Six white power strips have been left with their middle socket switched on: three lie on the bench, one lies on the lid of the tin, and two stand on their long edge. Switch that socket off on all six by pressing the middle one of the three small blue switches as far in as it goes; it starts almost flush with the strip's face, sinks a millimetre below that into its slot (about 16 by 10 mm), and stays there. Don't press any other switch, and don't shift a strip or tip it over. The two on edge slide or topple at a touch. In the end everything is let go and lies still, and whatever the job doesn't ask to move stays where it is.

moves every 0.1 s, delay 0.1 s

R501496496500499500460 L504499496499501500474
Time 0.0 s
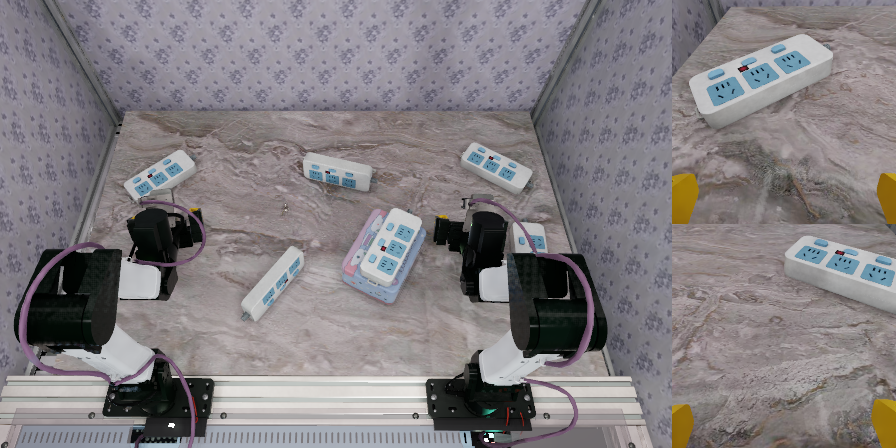C559 R574727386515548586599498484093 L407716384477543587597509521093

R501491492500498500460 L507497491498503500474
R500480482500495500460 L515494481496507500486
R500469474501493500460 L522488473495511500500
R499472475501492500460 L523488475495512500500
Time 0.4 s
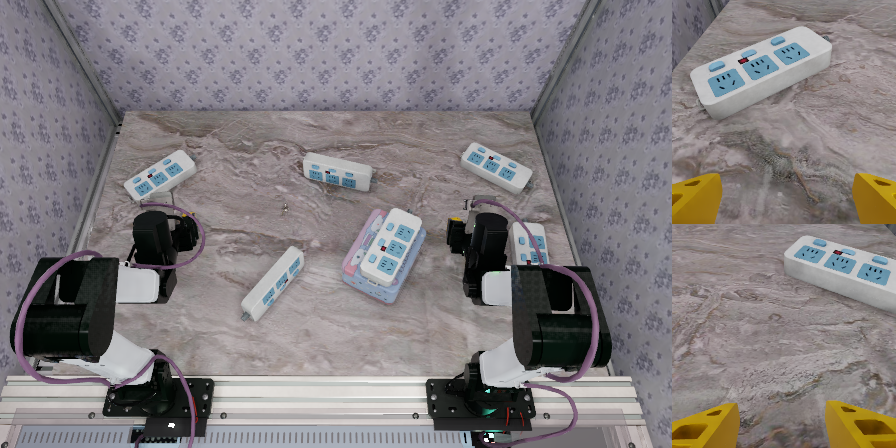C559 R575721382514547587599498486025 L410714379479544587598509518068

R492479471499490501474 L525493473492513501500
R486489466495488501492 L527500469488515502500
R483488461494487501500 L530501463486516502500
R486490469495490501500 L523503469488513502500
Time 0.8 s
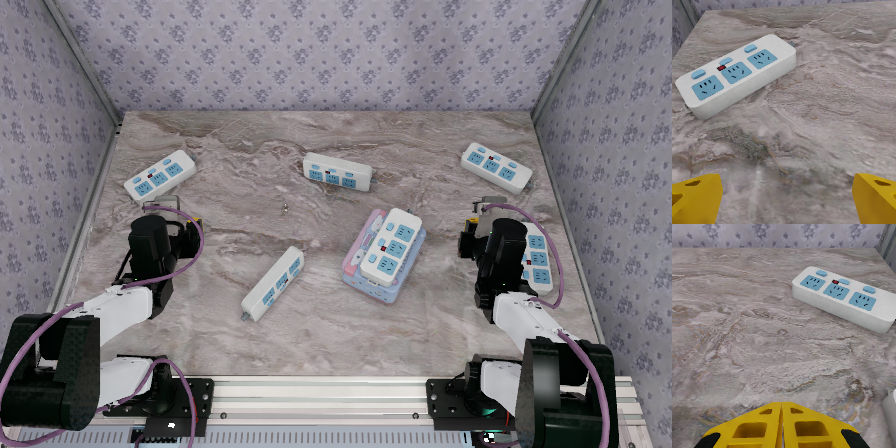C559 R573711374506543590600499494000 L417707373490547588599510506068

R481495469494490501500 L522505468488513502500
R477498468493489501500 L524506467486514502500
R472491465495488500500 L528499464487516502500
R476491472497489500500 L523496472490513501500
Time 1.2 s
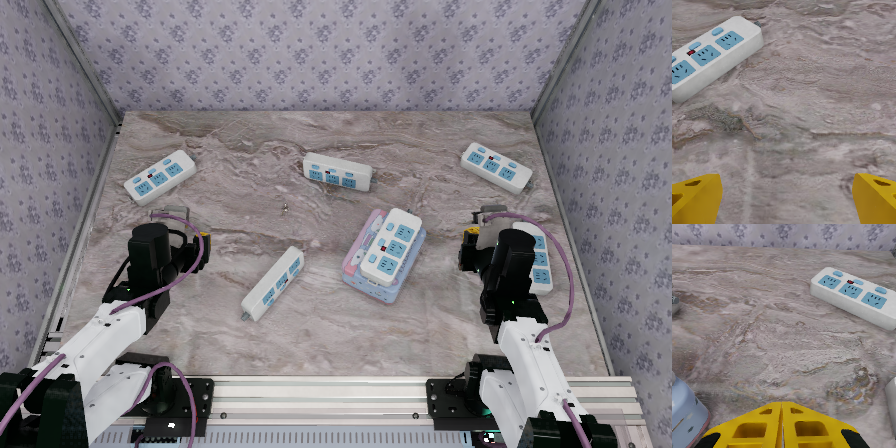C559 R568707365498544590600499502000 L424708363500555583599510493068

R474492473496490500500 L522493473491513501500
R472491473497490501500 L523492471491514501500
R466486471498489501500 L528489467491516501500
R478483478500494501500 L522488474494513501500
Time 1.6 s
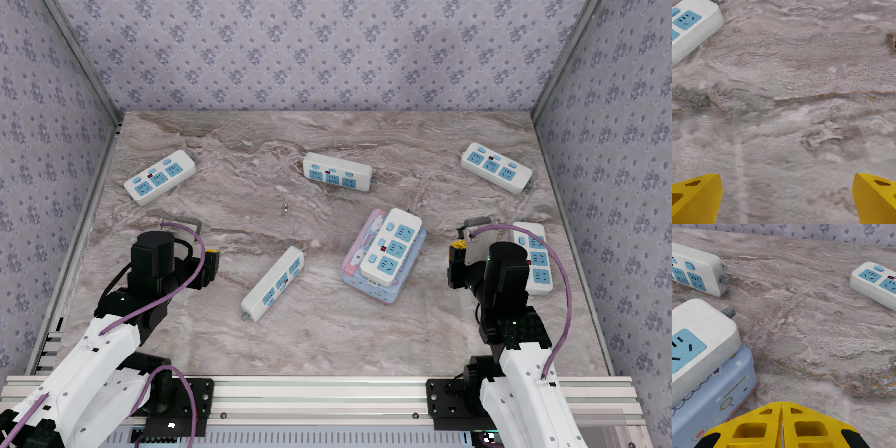C559 R556706356484547587598500518000 L431706355510562578597510479068

R479484480500497501500 L522491473493513501500
R478488480499498501500 L522495470492512501500
R471487476501496501500 L526493465491514501500
R483485483 L519491473494510500500
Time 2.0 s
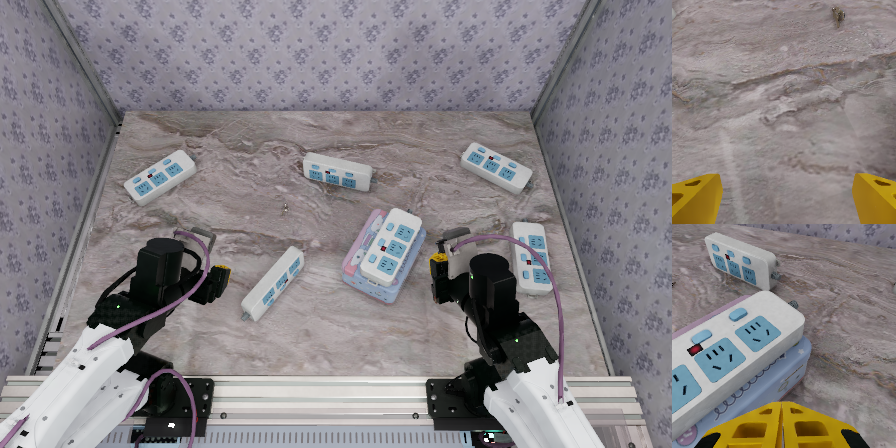C559 R546704349475548584596500529000 L438706348520568571593509465068

R486485487503503502500 L516494474494508499500
R484486489503503503500 L515499473493508500500
R474486486503500503500 L520500469493510500500
R482486492503502503500 L514497477495506499500
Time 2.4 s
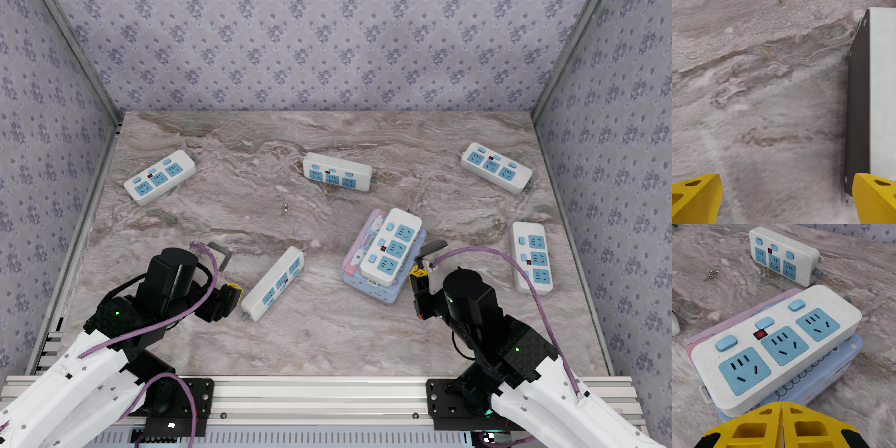C559 R536704341466548581592499539000 L445707339529573562587506451068

R482489496503504503500 L509497483497503499500
R478489497504504505500 L507498486497502499500
R466488494504500506500 L509500485497503499500
R472485498505501508500 L507499488498502499500
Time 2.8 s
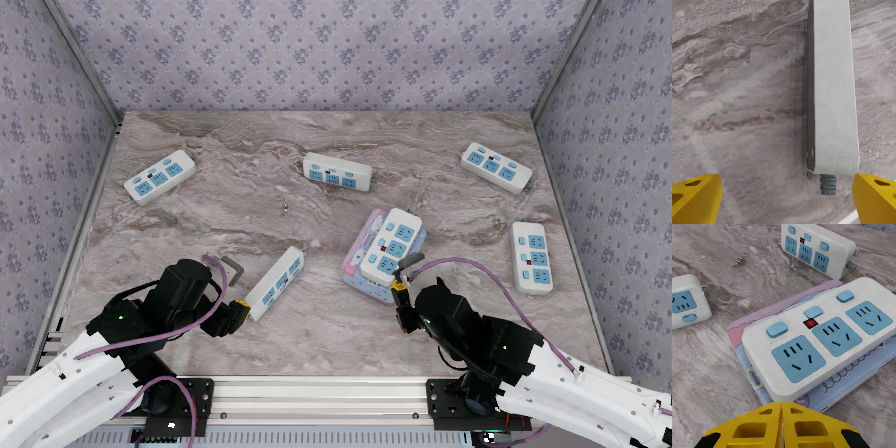C559 R526707335462551577588496547000 L451709332535577554581503442068

R472485502505501510500 L503499492499500499500
R467485502505500511500 L501500495499499500500
R458491499505497510500 L500502495
R465492499504498509500 L499501496
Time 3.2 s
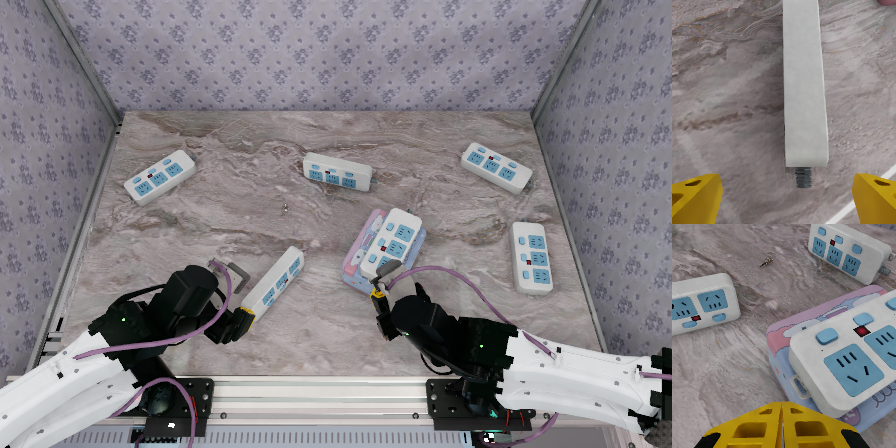C559 R516709333457551575586496552000 L453710330538577551580501440068

R465493501504498510500 L498500498
R463495503504497511500 L496501499
R457500502504495511500 L496501499
R465501502503495509500 L496500499
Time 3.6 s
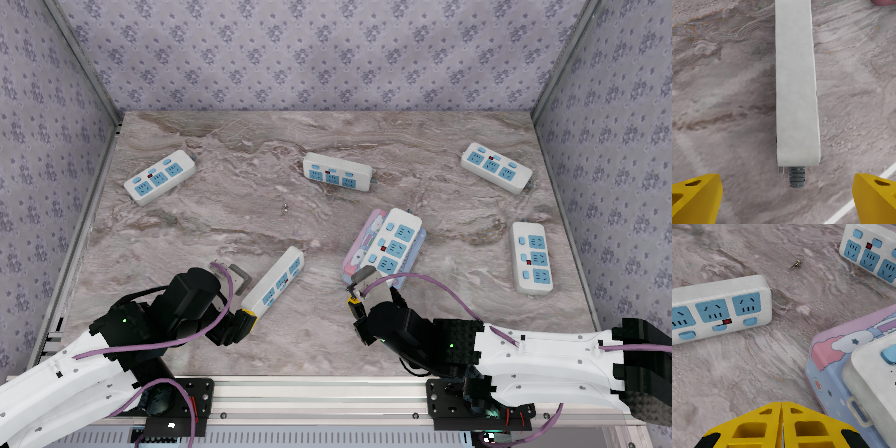C559 R507712332453550573583497555000 L454710329538577552580501440068

R464502502503493509500 L496501499
R461501504503491511500 L496501499
R456509505503489509500 L497502499
R465504504503491509500 L498501499
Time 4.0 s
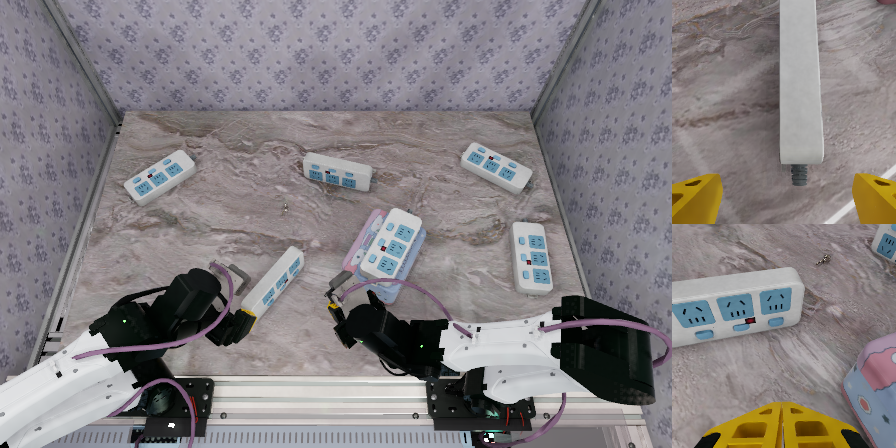C559 R496721333448551569579497562000 L453710329536577552581502441068

R466502508504491510500
R465502511504491511500
R466508513503490510500
R468503510503491510500
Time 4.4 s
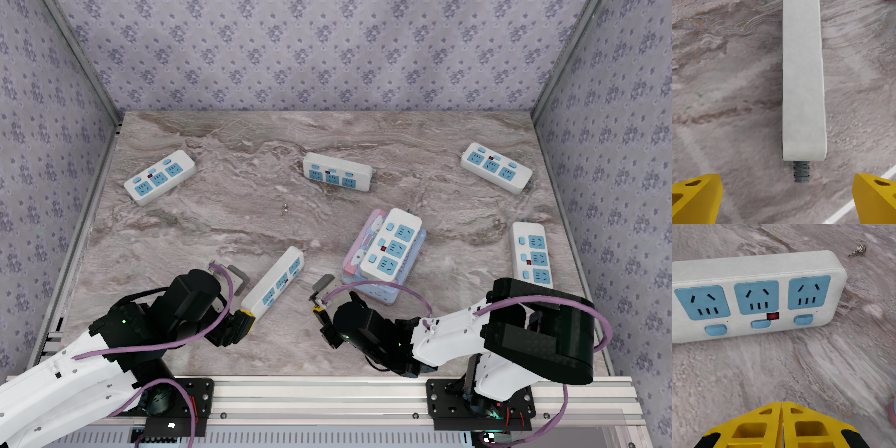C559 R490731334444552564574497567000 L452710329535578552581502442068

R469492511504491512500
R469487511505492512500
R473488512505494511500
R477491510504495509500
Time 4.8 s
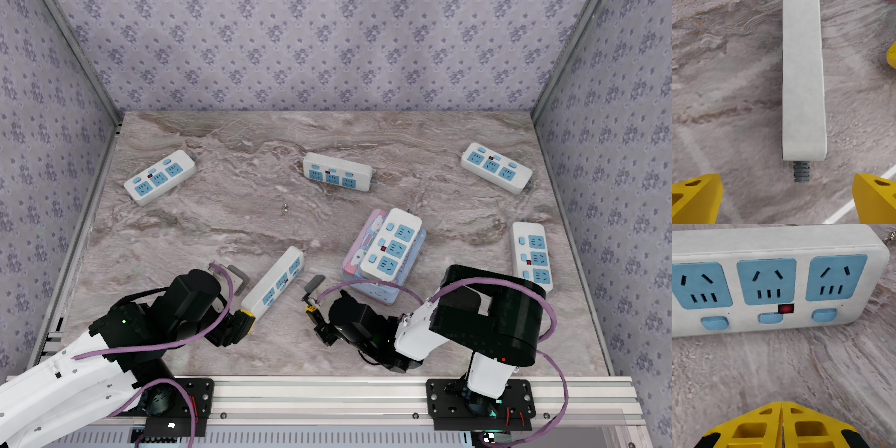C559 R485734337438550561570499572000 L452710329535578552581502442068

R480491509504495508500
R482490509504496508500
R483491509504496508500
R484492508503497507500
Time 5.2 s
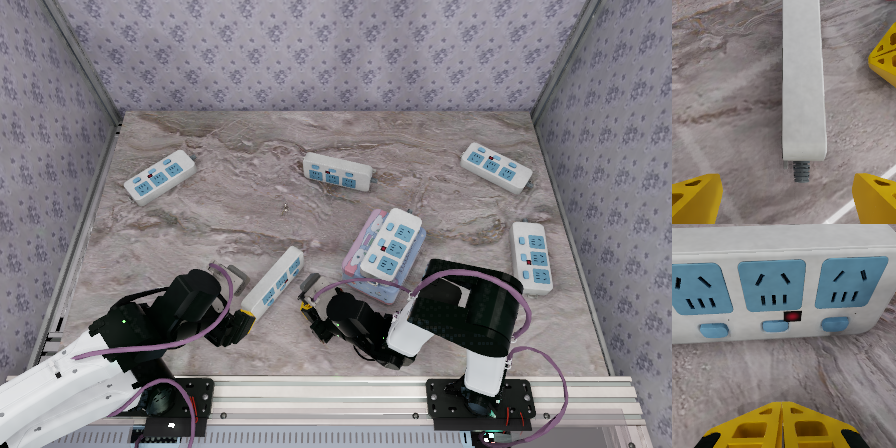C559 R483736338435548559567500574000 L452710329535578552581502442068

R484492509503497507500
R485490508503498507500
R487489507503498506500
R489488505503499506500
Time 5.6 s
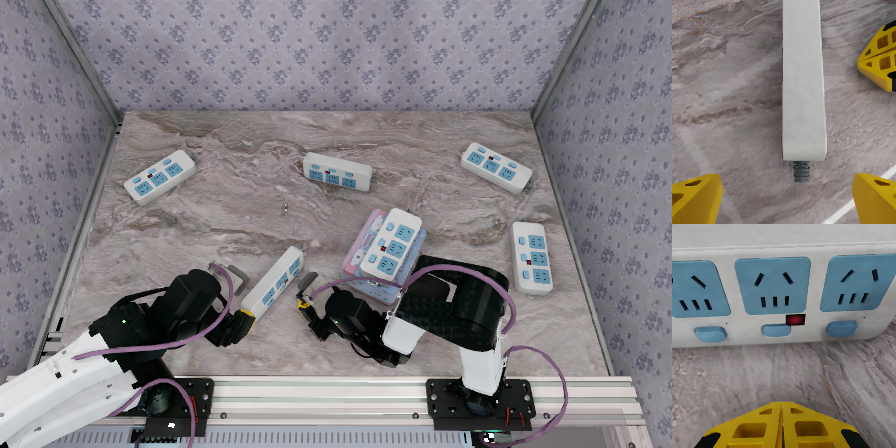C559 R481738339434548558566501575000 L452710329535578552581502442068

R490488505503499505500
R490489505503499505500
R491489505503499505500
R492491504503499504500
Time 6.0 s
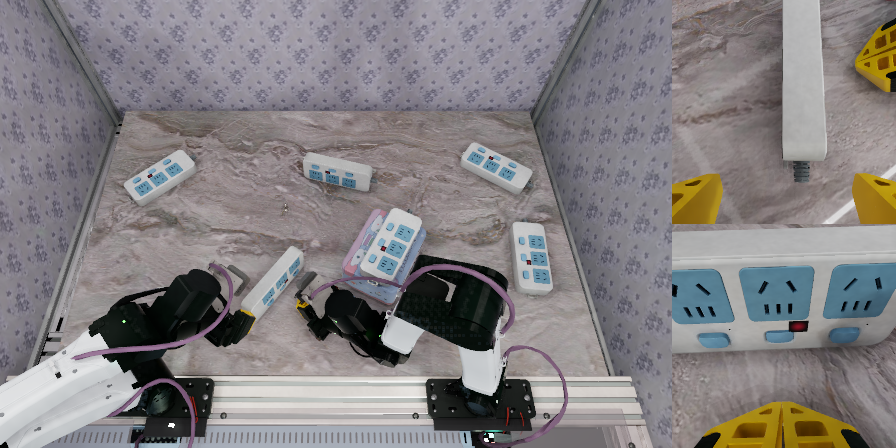C559 R480737340433546558566502575000 L452710329535578552581502442068

R496494503502500503500
R498497501
hold
hold
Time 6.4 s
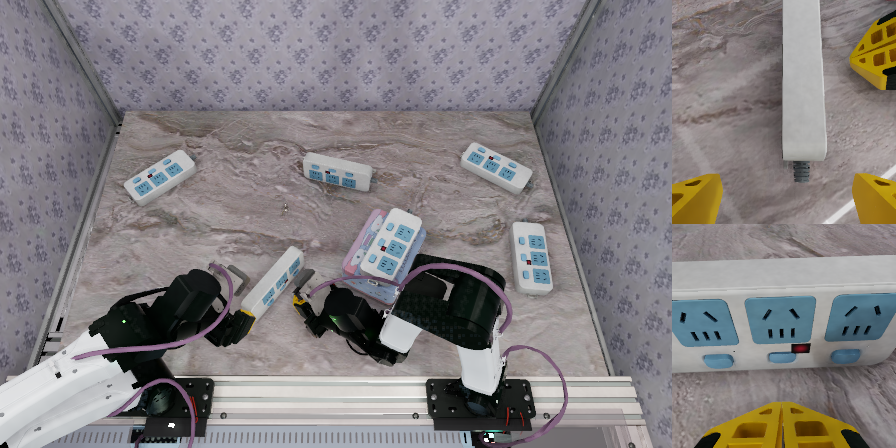C559 R478734341431542559565502576000 L452710329535578552581502442068

hold
hold
R499503501 L503504501
R498504502 L506507501
R496506503 L511513504
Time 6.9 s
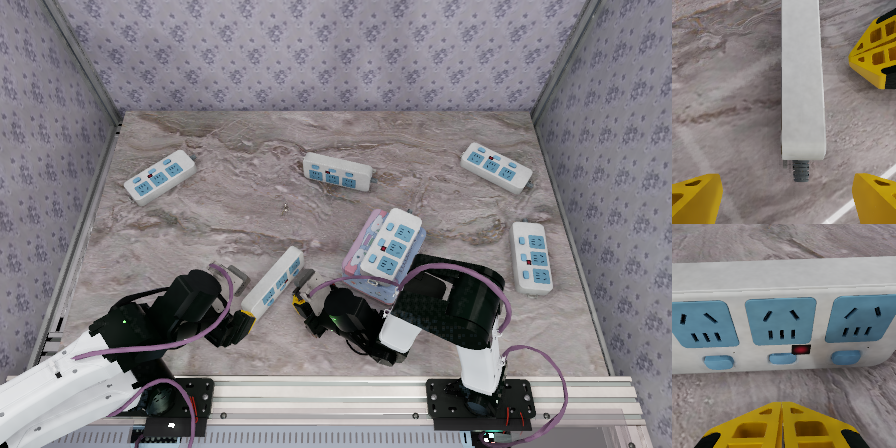C559 R478735341431543559565502576000 L453711328536578551580502440068

R495505504 L515513509
R496503504 L513509512502498497500
R497501504 L513505514503498496500
R497500504 L513501516504498495500
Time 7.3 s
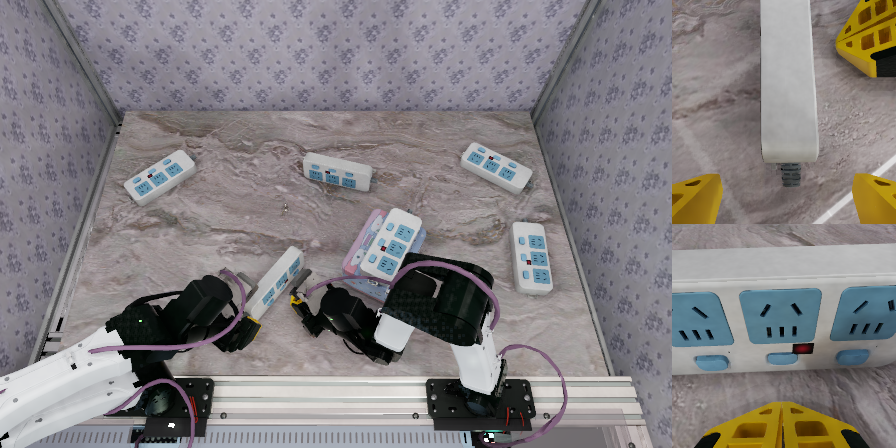C559 R477737342431543559566502575000 L455717328535580549579503439068

R496501503 L513503515504498496500
R497502502 L511503513503498496500
R497501501 L510502513503498496500
R498501501 L509500513504498496500
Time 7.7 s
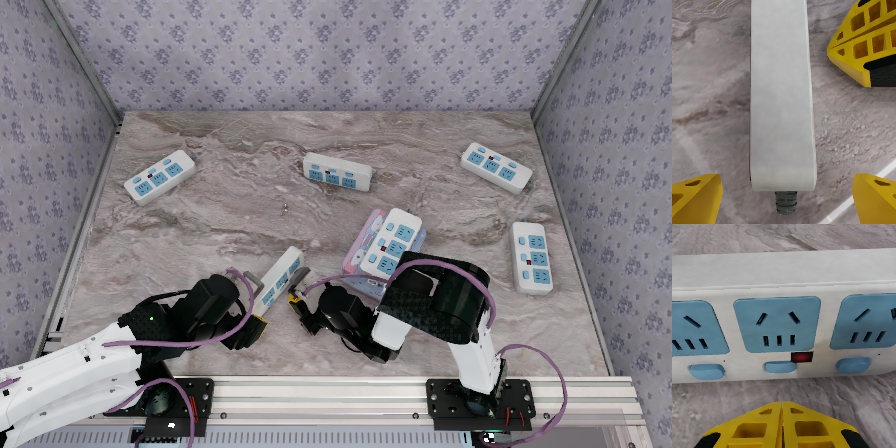C559 R476737343431543559566502575000 L457719330535580549579503439068

R498501502 L509501513503498496500
R498501502 L507501512503498497500
R499501501 L506500511503498497500
R499501501 L506500511503499497500
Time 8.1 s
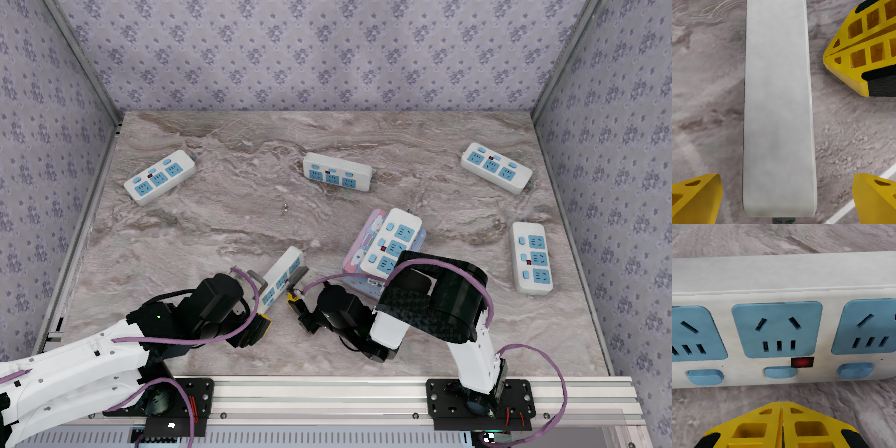C559 R475737343431542559566502575000 L459721331535579550580502439068

L505499509503499497500
L504498508502499497500
L504497507502499497500
L504496507502499498500
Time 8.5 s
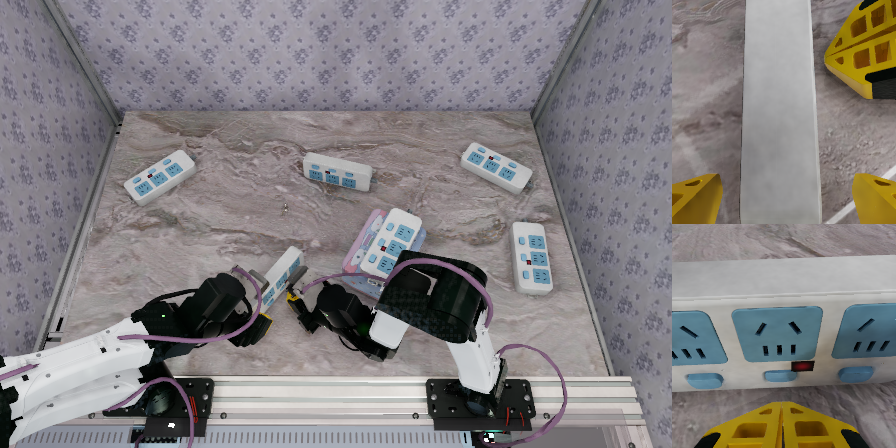C559 R474737344431542559566502575000 L459722332535579550580502440068

L504497506502499498500
L503497506
L503496506
L502497504
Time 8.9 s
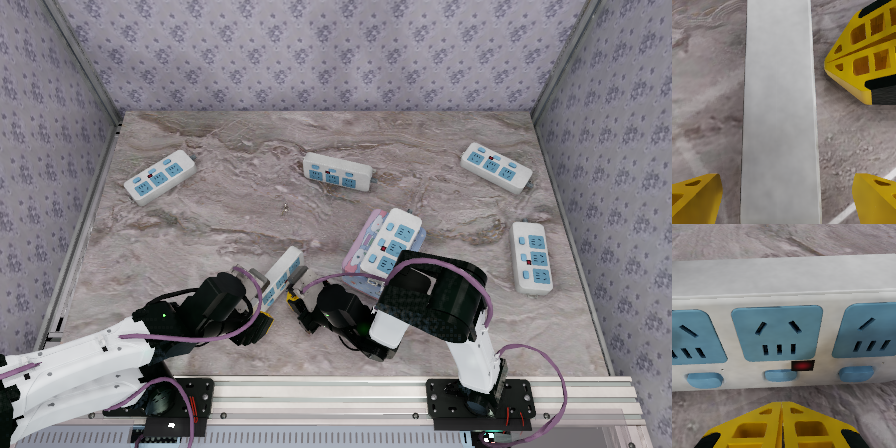C559 R474737344431542559566502575000 L459722333535578551581502441068

L502498502
hold
hold
hold
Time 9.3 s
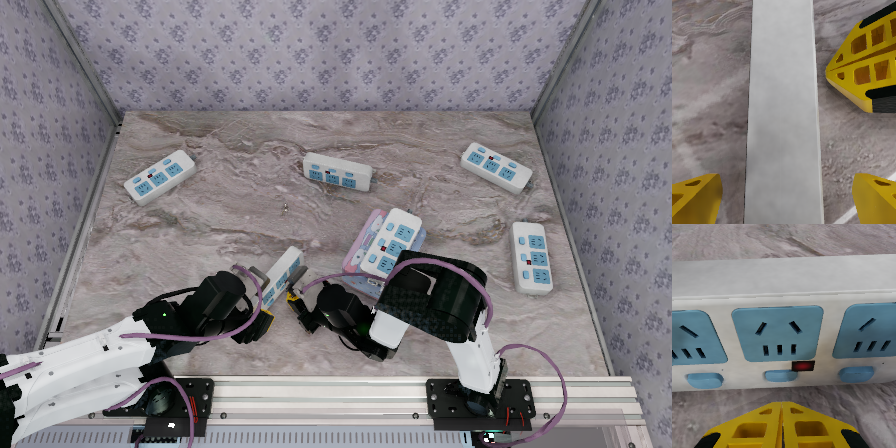C559 R474737344431542559566502575000 L460722334536578552581502441068

R499501501 L500499500500500500477
R498501502 L500499500500500500477
R497501502 L499500500500500500476
R497502502 L499499500500500500487
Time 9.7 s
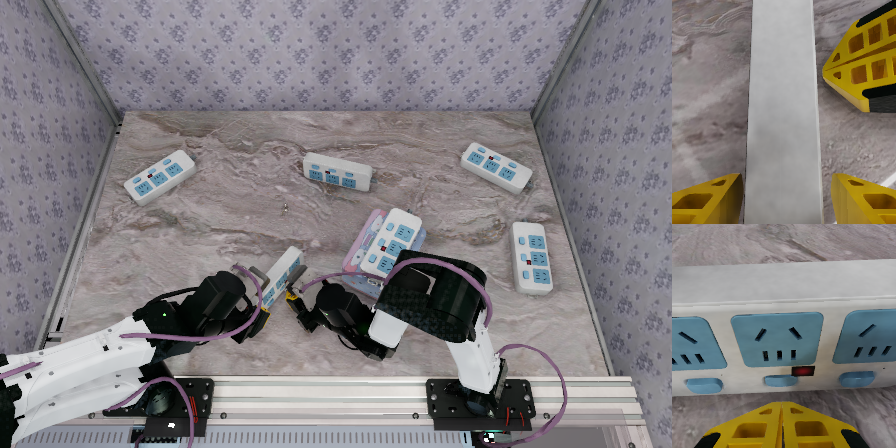C559 R473736344431541559566503575000 L460722334536578552581502441039

R497504502 L500500500500500500482
R497504503 L500500500500500500488
R497505503 L499500500500500500492
R497505502499500497500 L500499500500500500492
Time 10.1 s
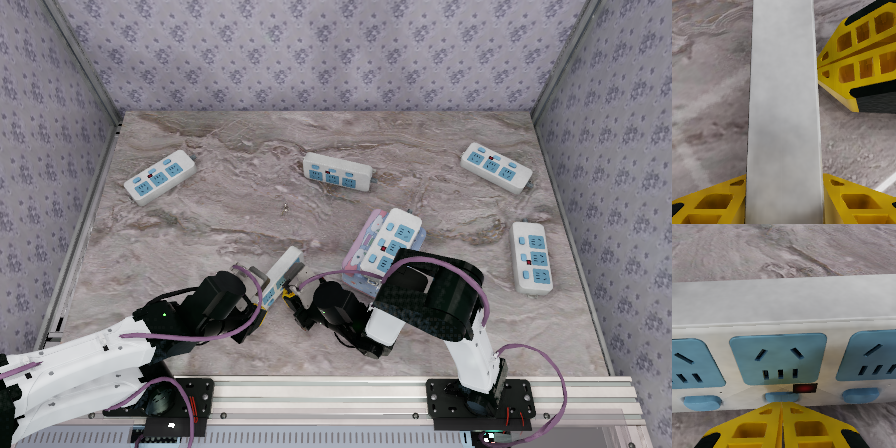C559 R472736346430540559566503575000 L460722334536578552581502441030

R498505501498499497500 L500500500500500500492
R498505501498499497500
R498503501 L501501499
R498502501 L502501499
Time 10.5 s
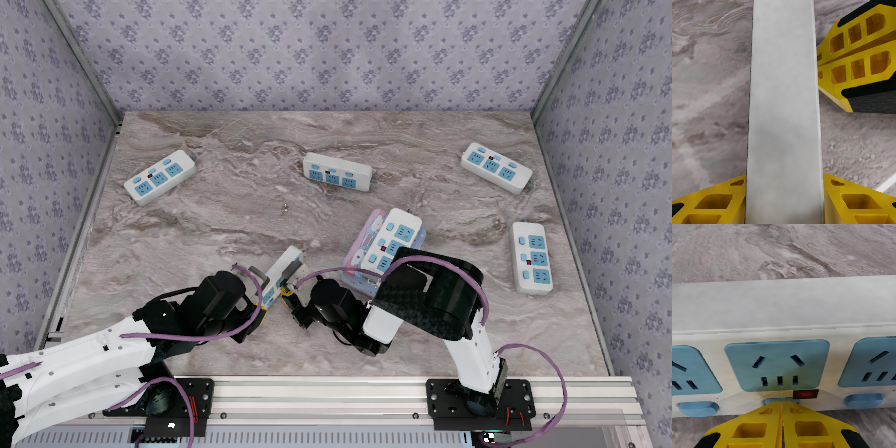C559 R471737346431542559565503576000 L459721334535578552581502441030

R498501501 L502501498
L502501498
L502501499
L502501499
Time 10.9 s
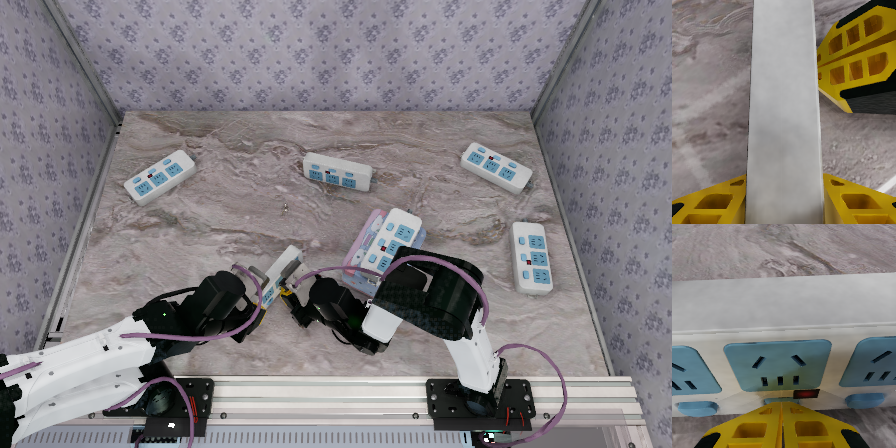C559 R471737346431543558565502576000 L459721334535578552581503442030

L502501499
L502501499
L502501498
L502501499
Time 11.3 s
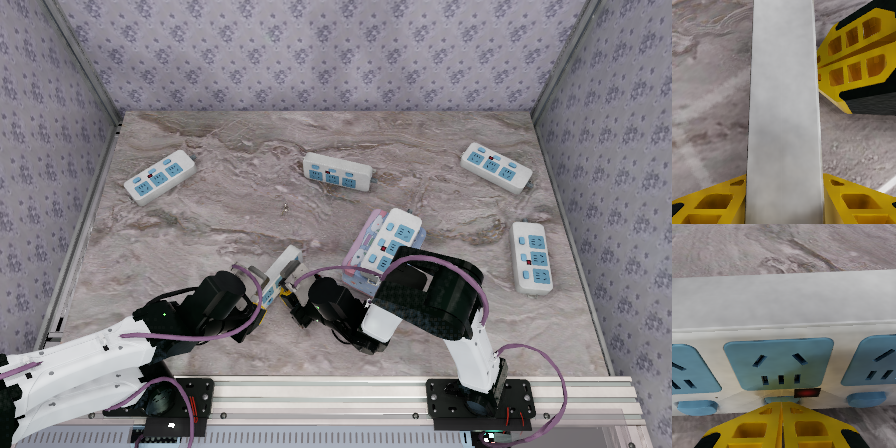C559 R471737346431544558565502576000 L459721334535578552581503442030

L502500499
hold
L500499500
L498498502
L498499501
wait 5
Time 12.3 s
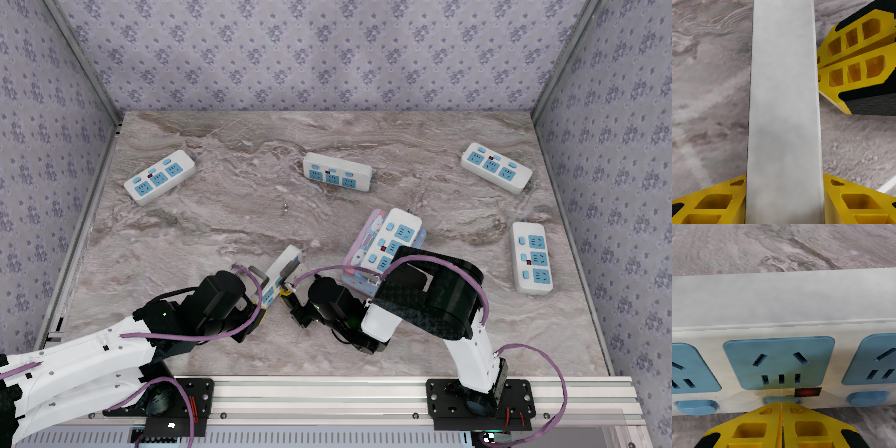C559 R471737346431544558565502576000 L459721334535578552581502442030

R508495494
R515492488
R524482482 L499500500500501500518
R529472479 L499500500500500500518
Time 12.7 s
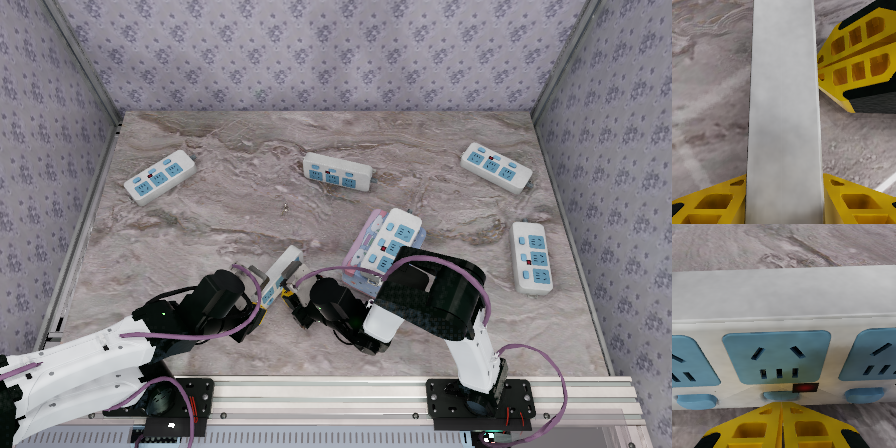C559 R474736345431544558565502576000 L460721334537578551580501440034

R530465477 L498500501501499501512
R522478482 L497501501
R517482487499501497500 L497501501500499501521
R513483493498502494500 L498501500500499501521
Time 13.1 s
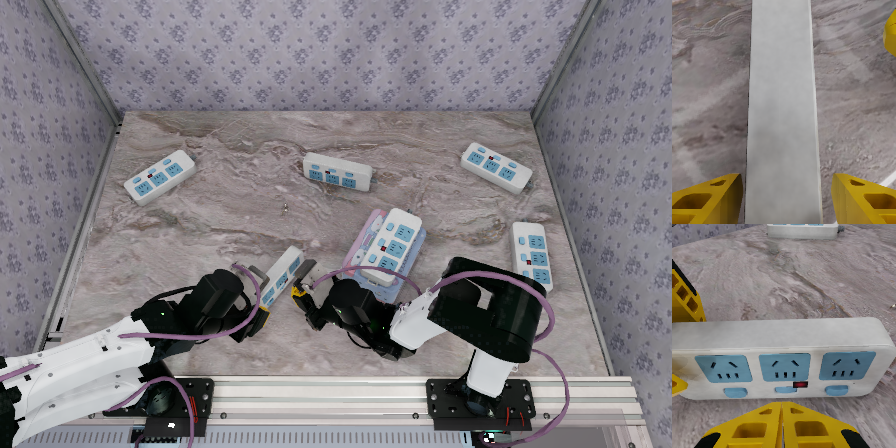C559 R478723341428538558564504577000 L460721334537577551580501440056

R512473494498502494500 L498500500500499501511
R508475496498502496500 L498500500
R498477503498502496500 L497498499
R492483508497502494500 L496496498
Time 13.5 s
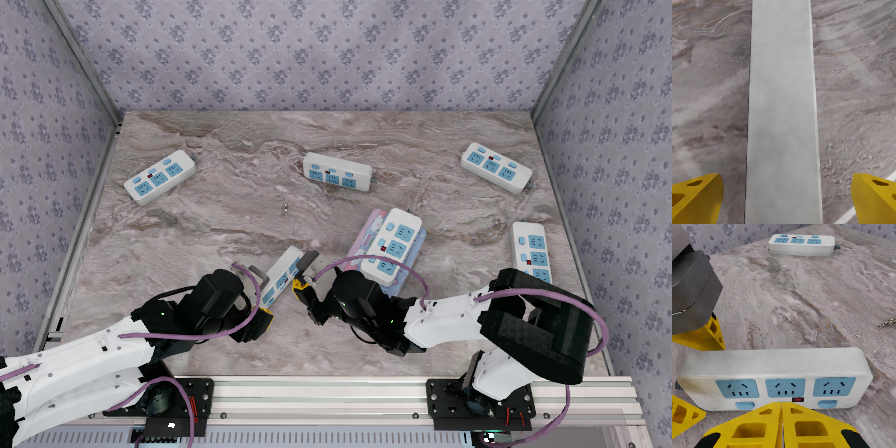C559 R478712340428538558564504577000 L460721334537577551580501440067

R488480512497502494500 L496494497
R491482509498502496500 L496495497
R487480519498502496500 L493484493
R481478530498501495500 L490472490
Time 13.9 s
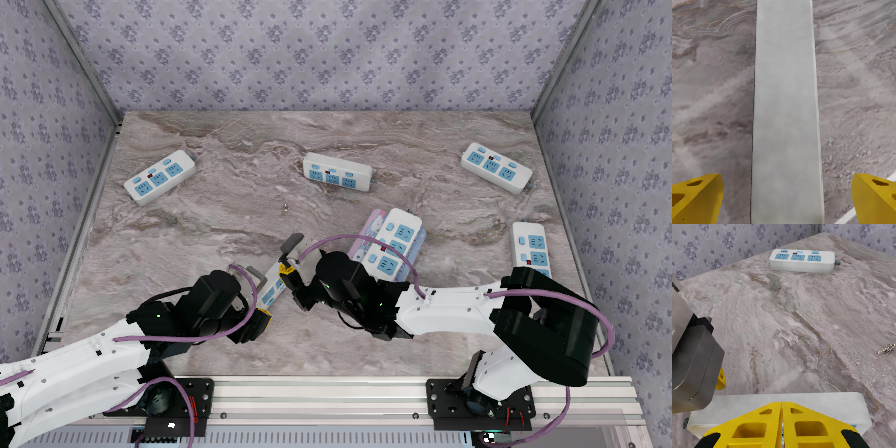C559 R473703344429540558565503576000 L458720333537578551580502440067

R481480540498500495500 L490459489
R486491539497497494500 L489456488500498500500
R494506534495495491500 L486462486498497501500
R497514521495494491500 L486477487497497502500
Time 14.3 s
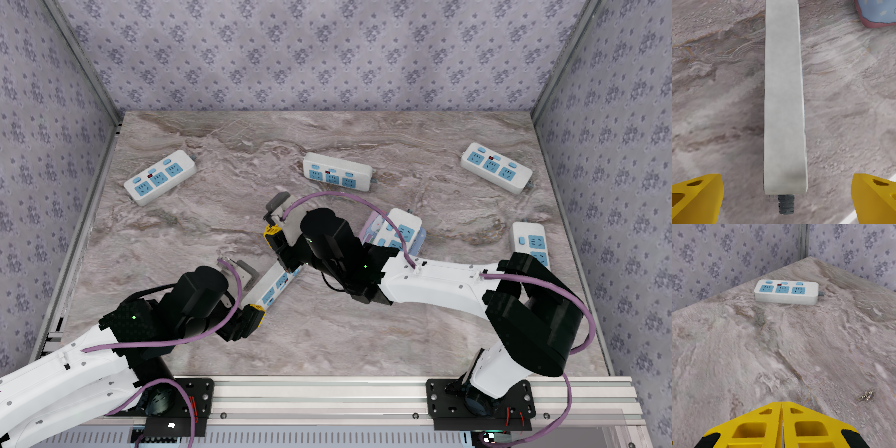C559 R467692360430539560566503575000 L457705331541574554580501439067

R499514521495493492500 L495488504497495501500
R502514524495492492500 L505496520499495500500
R504513534495492493500 L514495532500495497500
R504513526496493494500 L518490530502497494500
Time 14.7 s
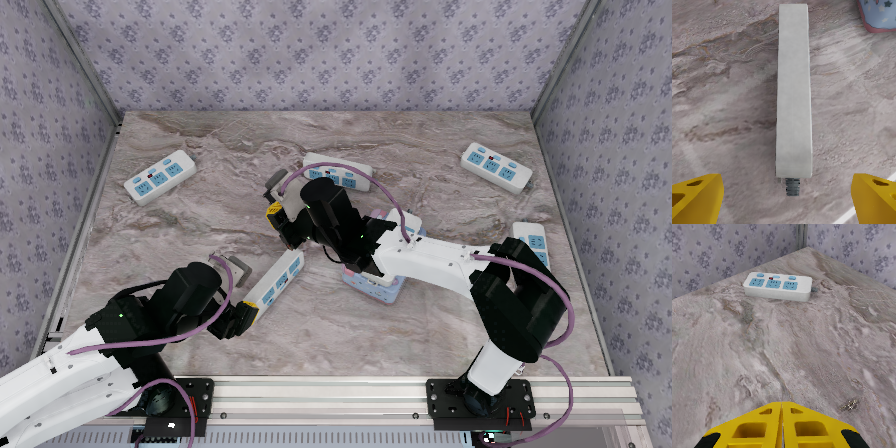C559 R468692372430543557564502577000 L455705333534577554583502445067

R506516522496492494540 L526485534506499490500
R507518522495491494540 L531483539508500488500
R509518529495491494540 L534485546509499487500
R509517524496493494528 L530485539509500488500
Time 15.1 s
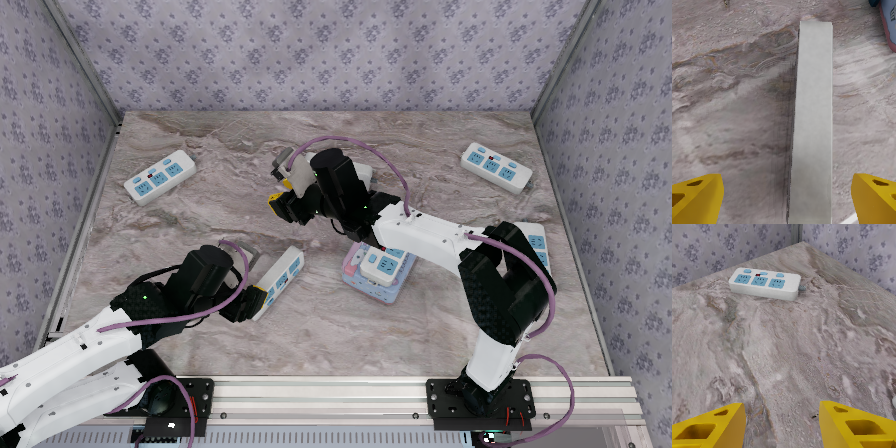C559 R471693381429546554561501579042 L458707340534575556585500448067

R511519521496492494520 L532483540509501488500
R511521519495491494507 L533480543510500487500
R513523525495490495500 L534482549510499487500
R513522520495493495500 L530482540509500488500
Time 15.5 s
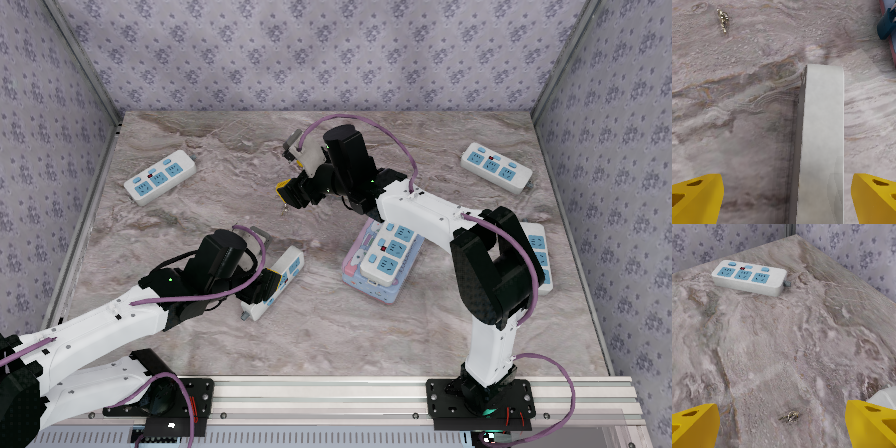C559 R477695393429549550557499582066 L464710352536573558587497450067

R516524518494492495500 L530481541510500488460
R517525516494491495500 L531481544510499487460
R518525521494490495500 L533484550510498487460
R517525515494492495500 L528485541509499489473
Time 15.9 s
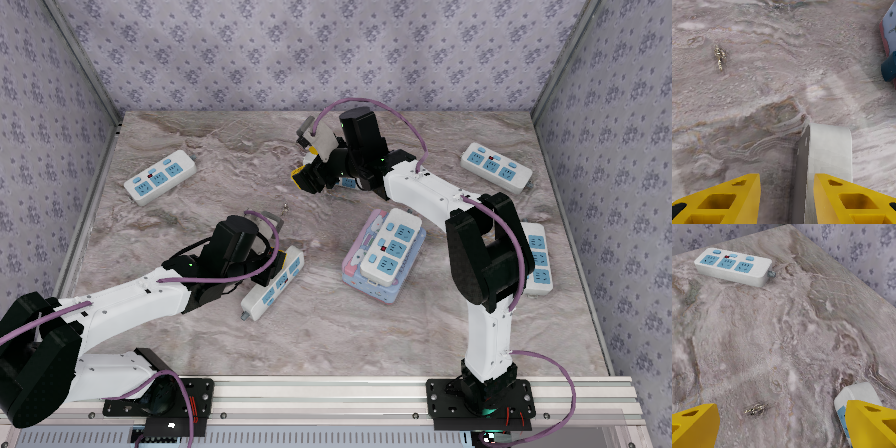C559 R482697401428552547554498584066 L469711360538569562587495451022

R520528513493492495500 L529484541509499488484
R521529509493491495500 L530484544509498487500
R525530513493491495500 L532488550509497487500
R521528509493493496500 L526489541507497488500
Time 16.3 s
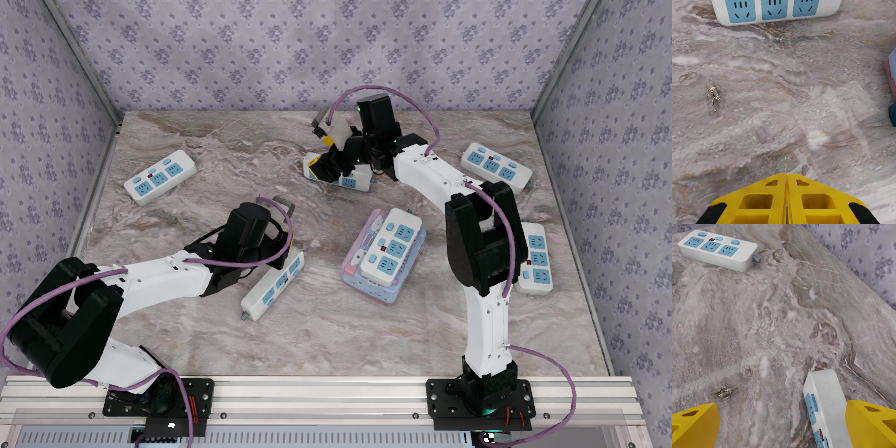C559 R492701411428555543549497587066 L476712372540563566588493453000

R524530505492493496500 L526489540507497487500
R525531501492491496500 L527489542508497487500
R530533502492490496500 L530493548508497487500
R525530500492492497500 L524494539507498488500
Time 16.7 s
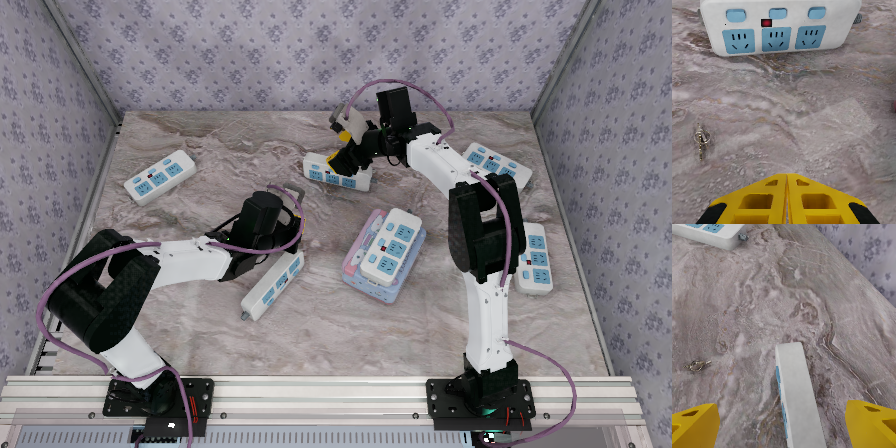C559 R500705416429558540547496588066 L481713381542559569589490455000

R528532494492492497500 L523494539507497488500
R527532488491491497500 L524495540507497488500
R527531487492491497500 L526497543507497488500
R523529487492492498500 L521498537506497489500
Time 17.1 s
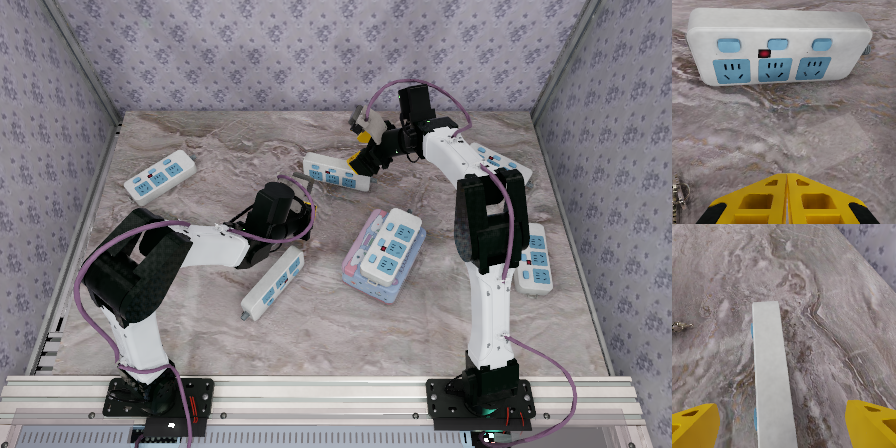C559 R512711418430561536542495591066 L488716392543553573589486457000

R520527485492493498500 L517497531505497490500
R514524483492494499500 L515496528505498491500
R511522483492494500500 L515496526505498491500
R509521483491495501500 L513498523504498492500
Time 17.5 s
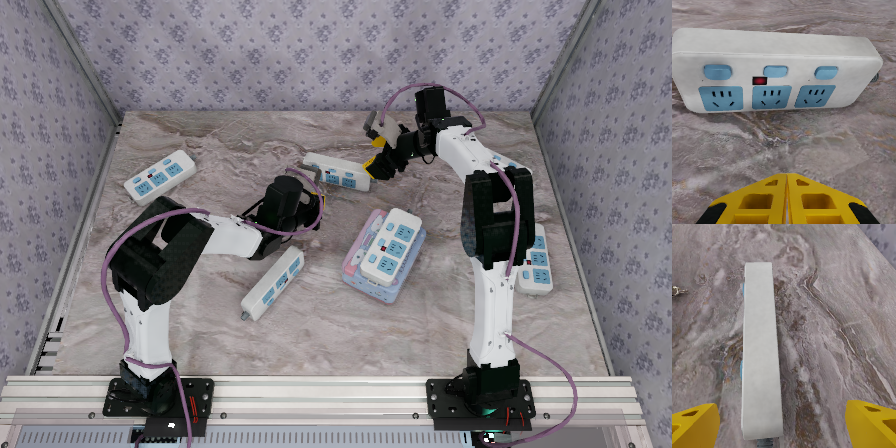C559 R519714418430563534539494592066 L491718398544549575589484458000

R508522483491495501500 L511499520503498493500
R506522483490496501500 L510498518503498493500
R502522484490497501500 L508497515503499494500
R502522483490497501500 L507498515503499494500
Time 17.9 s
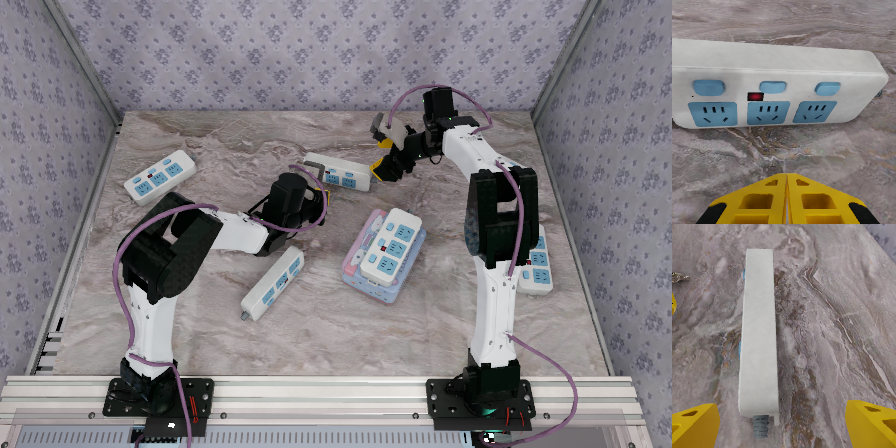C559 R523715417430564533537493593066 L493718402545547576589482459000

R503522483490497501500 L508499515503499495500
R505523482490497501500 L509500517503499494500
R504523483489498501500 L508500515502499495500
R501522483489498502500 L506499513502499495500
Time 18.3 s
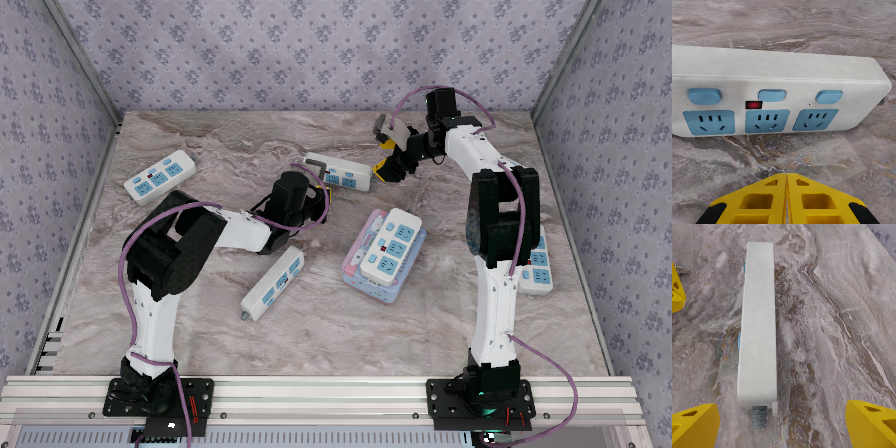C559 R525715417431564533536492593066 L494719404545546576589481459000

R498522482489498502500 L505498511502499495500
R497522482489498502500 L504498510502499495500
R497522482489498502500 L504498509502499495500
R497522482489498502500 L504499509502499496500
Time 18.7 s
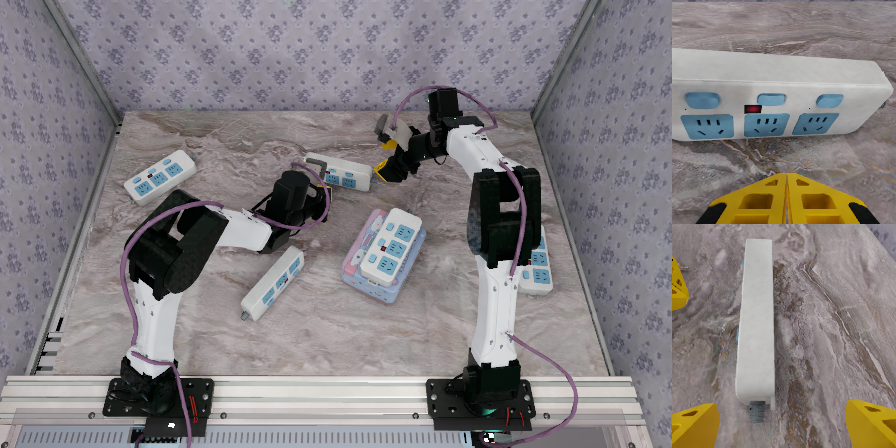C559 R525716417430564532536493593066 L495719404545545577589481459000

R498520485490498502500 L504499507501500496500
R498514489492499501500 L503498505
R499506494496499501500 L502497503
R499500497 L502498501
